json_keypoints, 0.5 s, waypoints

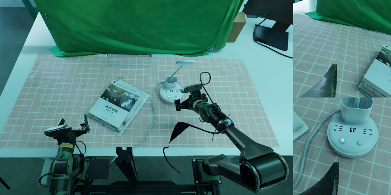R 303 -202 129, 65 19 -74, 28 -96 0, 99. L 176 318 148, 97 11 -23, 15 -97 18, 100. Camera -124 -2 889, 49 -1 -87, 2 -100 2
{"right": {"points": [225.9, -225.4, 217.4, 286.5, -145.1, 129.0, 320.2, -259.4, 128.6]}, "left": {"points": [59.6, 305.1, 176.0, 184.5, 259.5, 158.8, 166.7, 376.0, 137.4]}}

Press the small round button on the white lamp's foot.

{"right": {"points": [218.4, -228.1, 213.1, 276.9, -148.1, 122.7, 311.4, -262.6, 123.0]}}
